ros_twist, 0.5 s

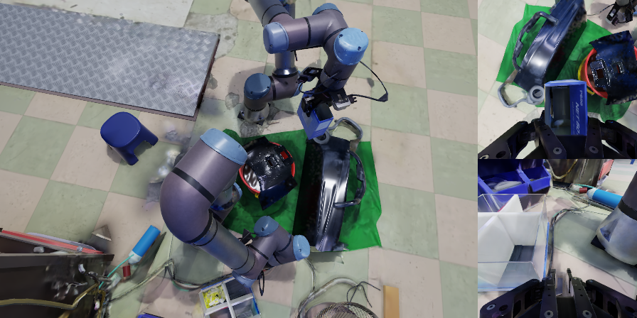R 195 -396 27, -53 -43 -73, -63 77 0, 21. L 260 187 360, 1 0 -100, -80 -60 -1, 59. Camera 171 -354 1132, -13 33 -94, 93 35 0

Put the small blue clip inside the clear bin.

right_twist: {linear: {x: 0.000, y: 0.000, z: -0.001}, angular: {x: 0.00, y: 0.00, z: 0.00}}
right_gripper: {position: 0.021}
left_twist: {linear: {x: -0.236, y: -0.169, z: 0.020}, angular: {x: -0.01, y: 0.00, z: -0.53}}
left_gripper: {position: 0.059}
